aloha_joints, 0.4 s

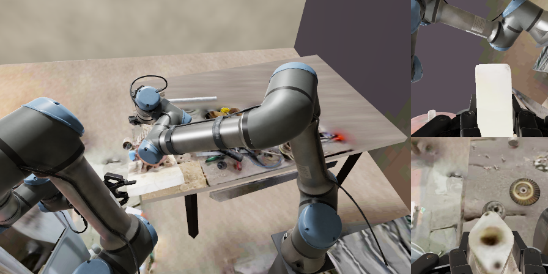R joints -35 -115 -94 -35 67 47, 603 131 184, 55 10 -83, 6 -100 -8, 45. L joints -46 -111 -128 -130 52 243, 303 207 163, -13 -99 11, -53 -2 -85, 33. Camera -256 90 953, 67 -17 -72, -25 -97 0
[-0.796, -1.932, -2.230, -2.271, 0.915, 4.239, 0.38, -0.607, -2.009, -1.642, -0.614, 1.165, 0.822, 0.51]

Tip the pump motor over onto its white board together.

[-0.772, -1.946, -2.275, -2.192, 0.939, 4.304, 0.00, -0.561, -1.970, -1.728, -0.521, 1.080, 0.837, 0.06]
